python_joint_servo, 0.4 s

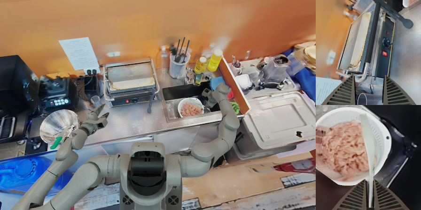R joints 9 -52 -67 -57 8 -40 62, 593 -445 142, 15 8 -99, 75 -66 6, 12. L joints 135 44 -67 -162 -4 22 -20, 401 295 425, 84 -21 -50, -54 -28 -79, 57. Camera -161 -30 1450, 51 -1 -86, 1 -100 2
right.servo_j([0.158, -0.901, -1.176, -0.993, 0.142, -0.690, 1.090])
right.gripper.move(0.012)
left.servo_j([2.356, 0.763, -1.161, -2.821, -0.064, 0.389, -0.353])
left.gripper.move(0.057)

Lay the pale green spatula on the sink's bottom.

right.servo_j([0.026, -1.023, -1.061, -1.234, 0.284, -0.759, 0.965])
right.gripper.move(0.000)
left.gripper.move(0.058)
